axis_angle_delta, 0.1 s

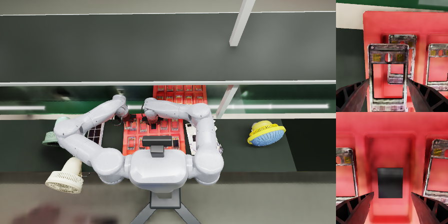R 382 71 52, 0 0 -100, 5 -100 0, 46. L 378 244 81, 0 -1 -100, 5 -100 1, 48. Camera -165 -48 1275, 47 1 -88, 0 -100 -1

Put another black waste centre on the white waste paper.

right position: -0.1 0.1 -0.2; rotation: 0.14 0.47 0.87 0.3; gripper: 4.4
left position: 0.0 0.1 0.1; rotation: 0.87 -0.48 0.03 0.1; gripper: 4.3
